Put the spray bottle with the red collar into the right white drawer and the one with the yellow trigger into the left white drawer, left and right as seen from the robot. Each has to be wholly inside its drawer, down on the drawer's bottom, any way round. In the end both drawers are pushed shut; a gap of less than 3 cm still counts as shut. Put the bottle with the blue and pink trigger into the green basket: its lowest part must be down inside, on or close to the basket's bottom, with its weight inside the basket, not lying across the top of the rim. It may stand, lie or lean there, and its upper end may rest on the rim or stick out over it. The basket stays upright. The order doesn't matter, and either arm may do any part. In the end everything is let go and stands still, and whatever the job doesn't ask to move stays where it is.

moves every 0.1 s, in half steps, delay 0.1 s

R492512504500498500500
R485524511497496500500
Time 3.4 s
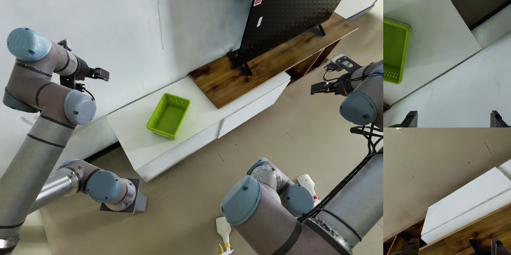C561 R626643368504588548400503504087 L404644382503587548400501505088

R461560526496490499500
R440592538493484500500
R417628554490480500500
R398652563489476502500
R385668568487476501500
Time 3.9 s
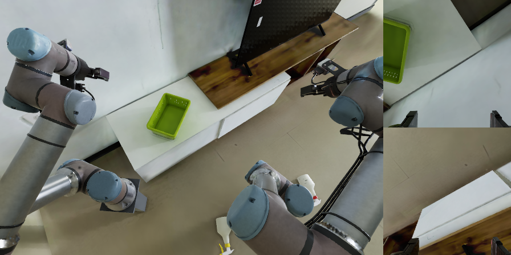C561 R620653372502589546400503498087 L404644382503587548400501505088

R378678570487476501500
R372682568487478501500
R371686567487480501500
R368686563490482500500
R367688562490484500500
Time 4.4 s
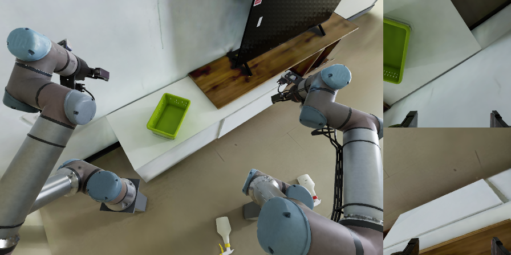C561 R602679383496592540401502485087 L404644382503587548400501505088

R366688559492486501500
R366686556492488501500
R364688555493490500500
R364688552493490500500
R370680547496492499500
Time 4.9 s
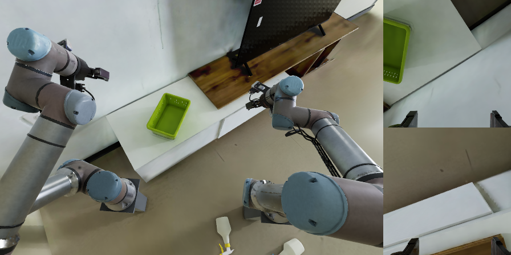C561 R580709393492593535403500478087 L404644382503587548400501505088

R377670545497494500500
R399638534
R423610526
R450572515
R469544509
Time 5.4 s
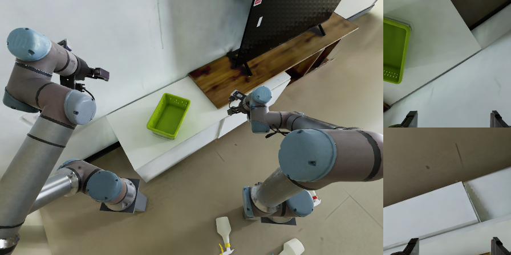C561 R566730398492594533403500475087 L404644382503587548400501505088

R484522506
R492510504
R498504503
hold
hold
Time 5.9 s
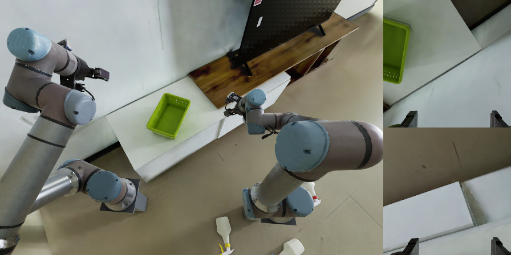C561 R563734399491594533403500475087 L404644382503587548400501505088

hold
R499512502
R499526502
R500562500
R501594496
R498608499
R497610500
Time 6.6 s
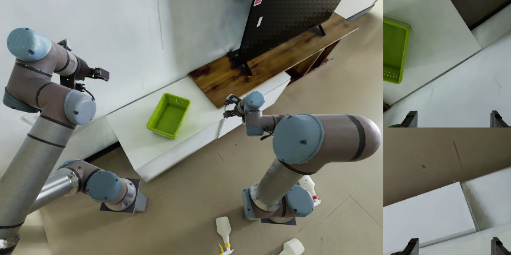C561 R563740400491594534403500475087 L404644382503587548400501505088

R496598505
R497584508
R500566510
R505552511
R509534511
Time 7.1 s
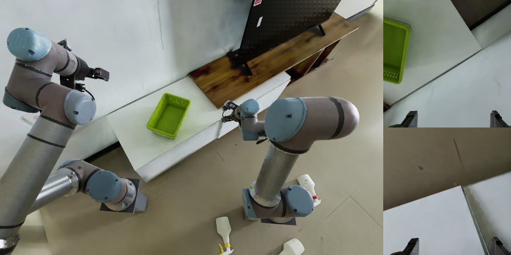C561 R563754400491594533403500475087 L404644382503587548400501505088

R512520514
R512510511
R509506509
R505502506
R505502504
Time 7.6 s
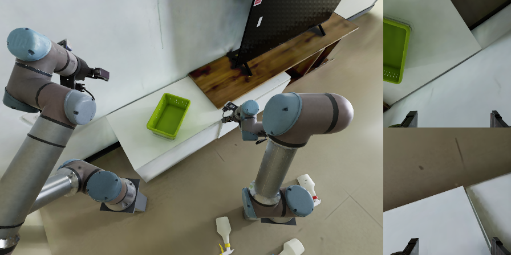C561 R564757402491594533403500475088 L404644382503587548400501505088

R505500504
R505500504
R505500504
R505500504
R505500504
R506500502
R506500502
R506500502
R506500502
R506500502
R513500489
R521500478
R531500463
R539500452
R542500449
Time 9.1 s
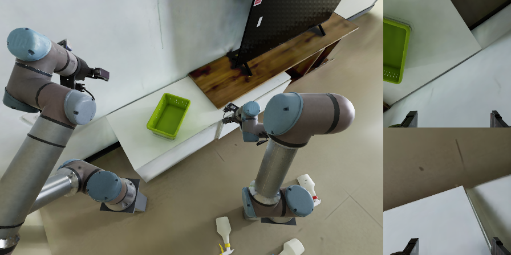C561 R565757400491594533403500475088 L404644382503587548400501505088

R542500449
R524498456
R506496465498504499500
R491498474492520504500
R480500483487534511500
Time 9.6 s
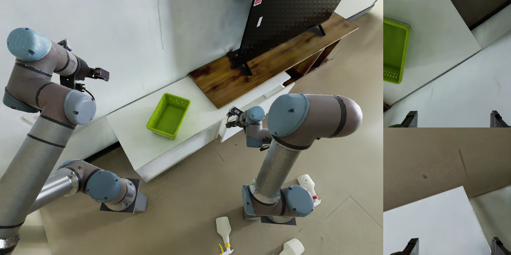C561 R569757393491594533403500476088 L404644382503587548400501505088

R469504488476560520500
R463506493470584525500
R458506497467592528500
R455504497467594528500
R472502505472576522500
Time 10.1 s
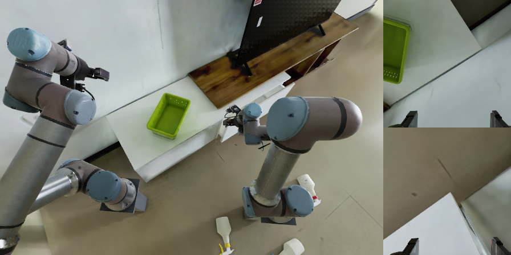C561 R565758391491597524401489508088 L404644382503587548400501505088

R486500512478558516500
R512498518484536508500
R530498524489520505500
R544498517490510500500
R552498510491506499500
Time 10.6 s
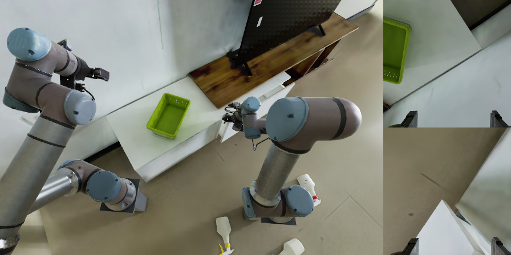C561 R564758393490598517408484537088 L404644382503587548400501505088

R549498501492502497500
R542496493494502495500
R535496488495500496500
R526496484
R521498481497500498500
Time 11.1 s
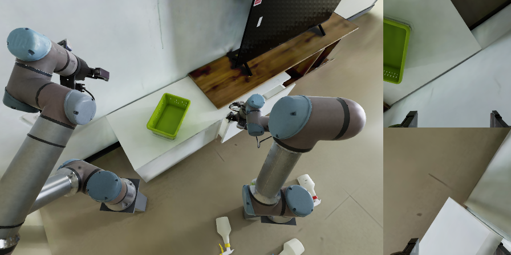C561 R570758393491599513409487539088 L404644382503587548400501505088

R518498478
R519498474497500498500
R522498469
R529498459495500496500
R535498451494500495500
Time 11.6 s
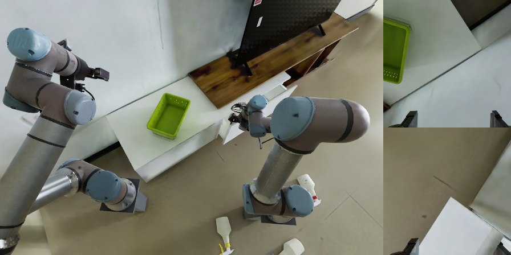C561 R573758390492599512409488539088 L404644382503587548400501505088

R544496435494500495500
R551496426492500494500
R560496413492500494500
R566496405490500493500
R568496399490500493500
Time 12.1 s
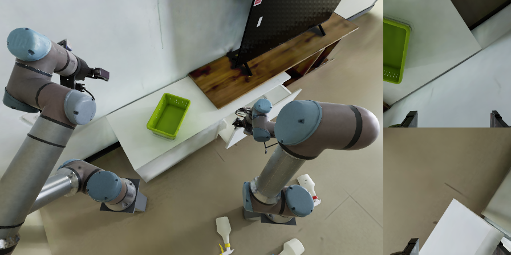C561 R580757381494600508408492539088 L404644382503587548400501505088

R570496395490500493500
R571494394490500493500
R571494394489500492500
R563496405490500493500
R554496418492500494500
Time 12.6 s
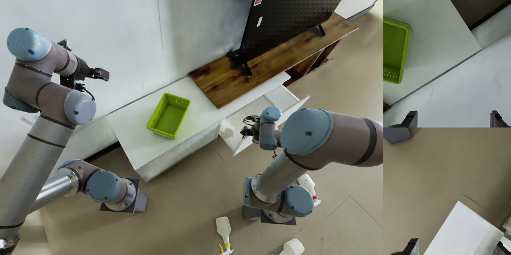C561 R590757366498600503408497540088 L404644382503587548400501505088

R532494449494500495500
R512490479
R497470500
R489452512
R487434518
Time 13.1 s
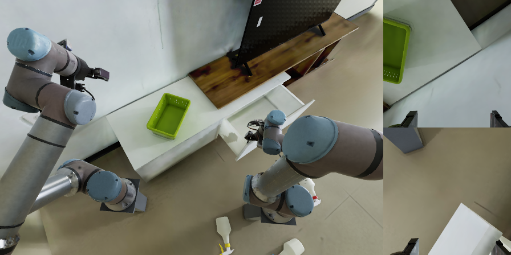C561 R595755359500600500408500540088 L404644382503587548400501505088

R487424515502498501500
R463434525510482503500
R438446532516468504500
R393456553531440508500
R355462571542418510500
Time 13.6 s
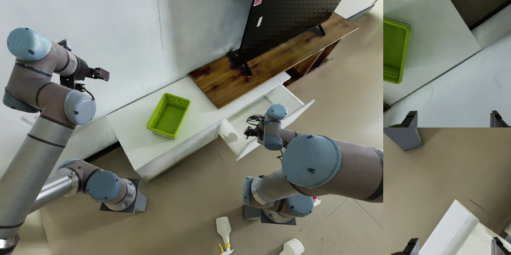C561 R590746362499600503406499534088 L404644382503587548400501505088

R334476587552398513500
R322490594558386515500
R332520593561380514500
R343544592564376514500
R365566588564380514500
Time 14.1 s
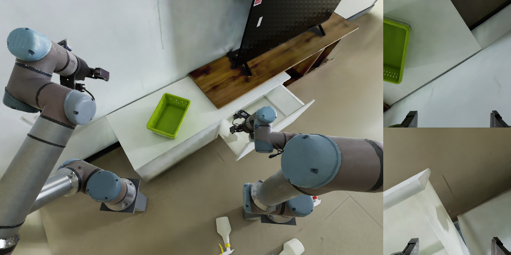C561 R567743375485596525402490482088 L404644382503587548400501505088

R386582583561384514500
R405582577551404512500
R420580573540424509500
R435566567528450505500
R442556560518470503500
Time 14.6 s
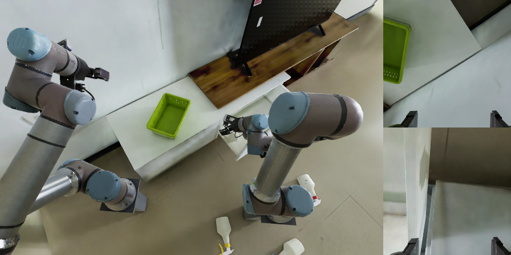C561 R551755388461585537428496431088 L404644382503587548400501505088

R452540542509484501500
R461528526504492501500
R469516512
R474508501
R482504497
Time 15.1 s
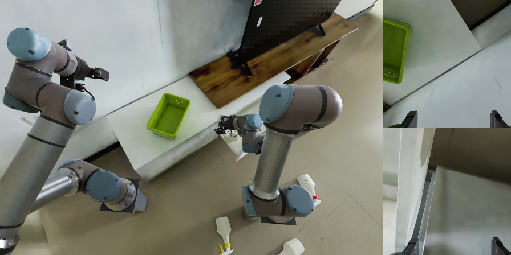C561 R544760394457582537435500424088 L404644382503587548400501505088

R488502496
R494502498
R494500498
R495500496
R495500496
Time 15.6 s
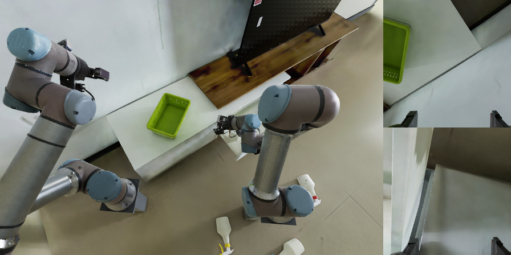C561 R543761394457582538434500424088 L404644382503587548400501505088

R495500496
R495500496
R495500496
R495500496
R495500496
R495500496
R501500486
R508500476
R517500463
R524500453
R529500447
R532500442
R530500445
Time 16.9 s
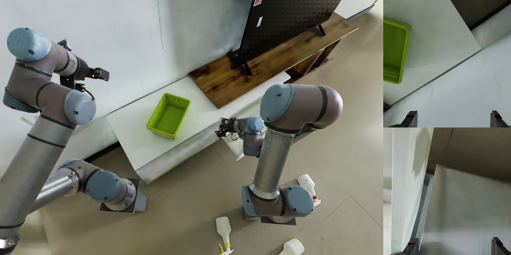C561 R546761389457582538434501424088 L404644382503587548400501505088

R529500447
R527498465
R528496485500496500500
R524496498500484490500
R523496506500472480500
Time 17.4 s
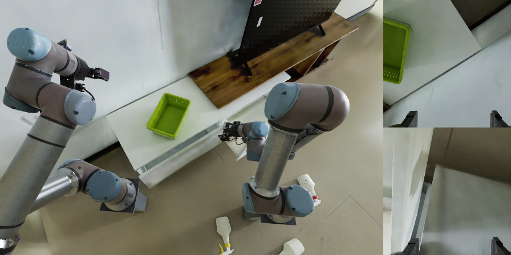C561 R550761383457582537435500424088 L404644382503587548400501505088

R523496512499450460500
R524496518500430446500
R526492521499414433500
R529488525499406426500
R526484526500412431500
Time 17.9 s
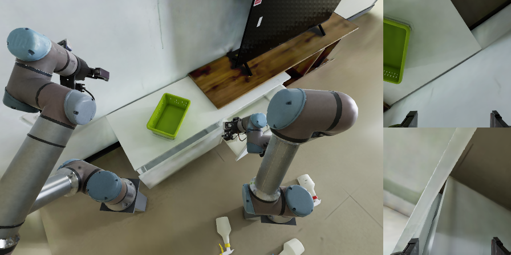C561 R554761385467590526459511409088 L404644382503587548400501505088

R522482524500422438500
R503484510498442454500
R485486497498460469500
R472490480497476480500
R465492470497488488500
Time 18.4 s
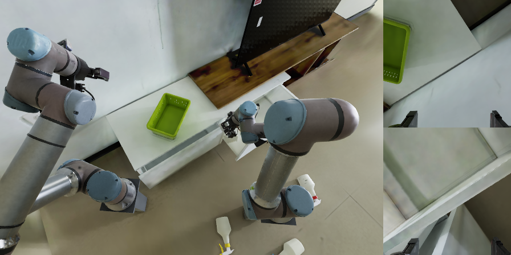C561 R556759388486598517499517401088 L404644382503587548400501505088

R469494461494494491500
R475494455493498493500
R486494458494498495500
R496496460494500495500
R503498465495500496500
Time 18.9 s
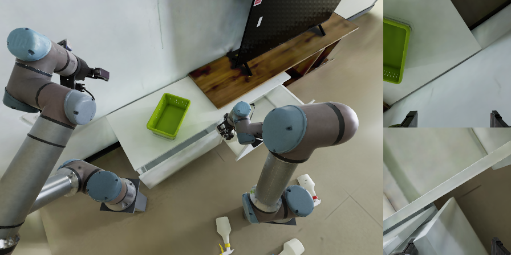C561 R552758383490599514504514401088 L404644382503587548400501505088

R509498470
R511498474497500498500
R514498473
R518498471497500498500
R522498466495500496500
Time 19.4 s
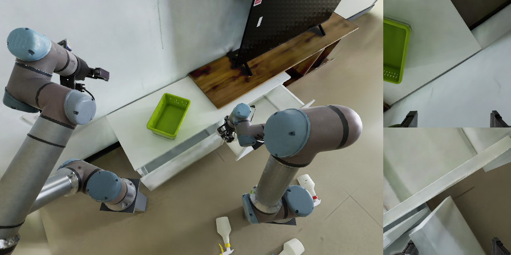C561 R553758378492599512504513401088 L404644382503587548400501505088

R529498457495500496500
R536496447494500495500
R545496434494500495500 L511510495497502500472
R553494422492500494500 L520518490496502499472
R560494413492500494500 L549546476488506499472
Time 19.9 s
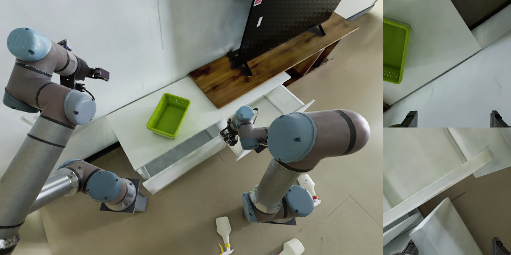C561 R557757372494599510504510401088 L405645382503588548400501506088

R566492405489500495500 L576570463484508498490
R567492400489500495500 L605596447478512499487
R569492397489500495500 L627616436473516500500
R570494395490500493500 L641628424470518503500
R570494395490500493500 L650634418469520505500
